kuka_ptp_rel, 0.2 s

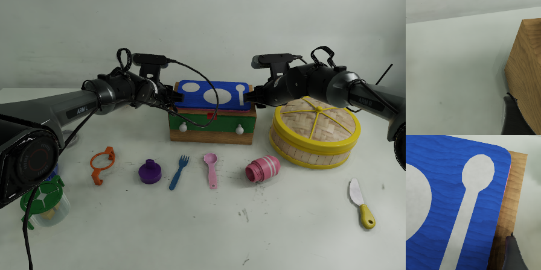R joints 14 130 -105 -5 24 7, 596 -148 119, 71 15 -69, 20 -98 -1, 29. L joints -18 131 -107 17 18 -20, 611 117 115, 77 -16 -62, -20 -98 0, 29. Camera 12 19 520, 74 -1 -67, -1 -100 1

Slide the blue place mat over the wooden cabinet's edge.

R: PTP_REL {A1 0.78, A2 0.61, A3 -0.55, A4 -1.43, A5 0.09, A6 1.90}
R: GRIP(29.9)
L: PTP_REL {A1 -0.66, A2 0.49, A3 -0.28, A4 1.71, A5 0.05, A6 -1.99}
L: GRIP(30.3)
